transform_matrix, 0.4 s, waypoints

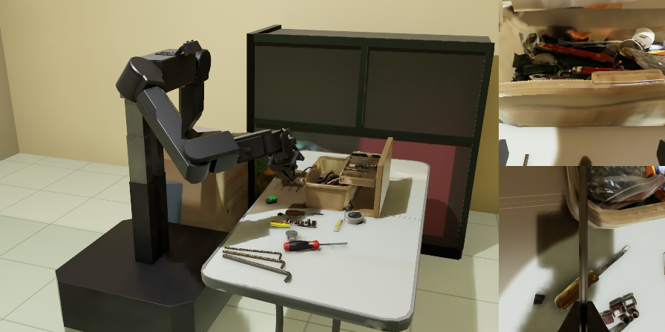R 486 -39 138, 28 36 -89, 96 -16 24, 5. L 437 230 98, 92 -1 -38, -1 -100 0, 99. Camera 936 -1734 818, -32 88 -34, 94 34 0
right matrix: 0.054 0.959 0.278 0.486 0.920 -0.156 0.360 -0.039 0.388 0.236 -0.891 0.138; gripper: 0.005
left matrix: 0.384 -0.012 0.923 0.437 -0.008 -1.000 -0.009 0.230 0.923 -0.004 -0.384 0.098; gripper: 0.099

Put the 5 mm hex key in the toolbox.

right matrix: -0.292 0.924 0.246 0.551 0.903 0.182 0.389 0.096 0.315 0.336 -0.888 0.156; gripper: 0.000
left matrix: 0.384 -0.012 0.923 0.436 -0.008 -1.000 -0.009 0.231 0.923 -0.004 -0.384 0.097
